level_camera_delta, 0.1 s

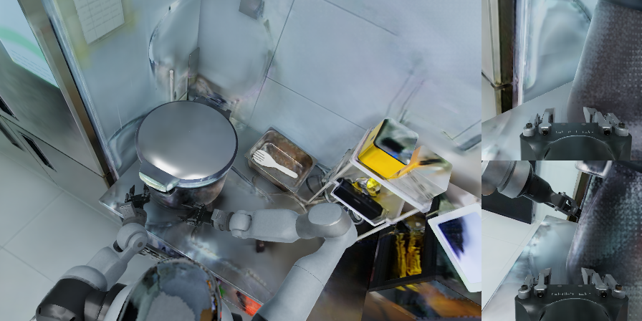R -24 1089 418, -79 52 34, 28 -20 94, 48. L -211 1089 517, -14 45 88, 94 -21 25, 46. Camera 1189, 18 83 53, 98 -21 0

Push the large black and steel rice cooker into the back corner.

R507484531504505501503 L522487506502506495504
